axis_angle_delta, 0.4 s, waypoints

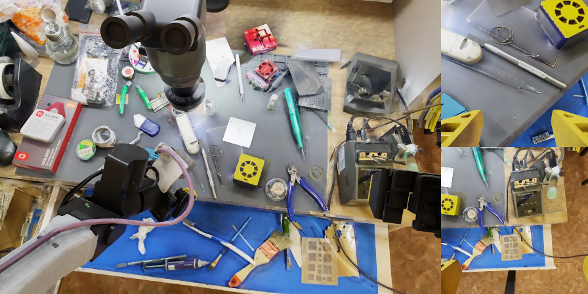R 275 -278 313, 46 -1 -89, -1 -100 0, 94. L 320 78 62, 49 -47 -73, -63 -77 6, 54. Camera 128 -30 761, 37 5 -93, 12 -99 0

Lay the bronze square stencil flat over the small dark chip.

right position: 0.0 0.0 0.0; gripper: 9.4
left position: 2.2 -7.0 0.7; rotation: 0.37 0.52 0.76 16.6; gripper: 6.8
